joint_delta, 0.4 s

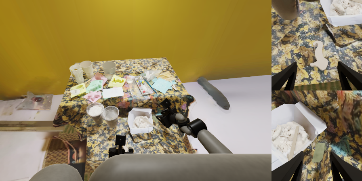R joints 13 28 -18 -104 -1 22 -25, 503 -83 90, 58 54 -61, 68 -73 0, 42. L joints 58 18 -10 -134 -7 25 6, 319 123 69, 76 -2 -65, -3 -100 -1, 63. Torso joints 225. Base. Camera 61 61 747, 70 0 -71, 0 -100 0

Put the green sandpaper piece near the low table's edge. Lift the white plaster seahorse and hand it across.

R500500500504500500500501 L500500500503500500500501 T499 B500500500
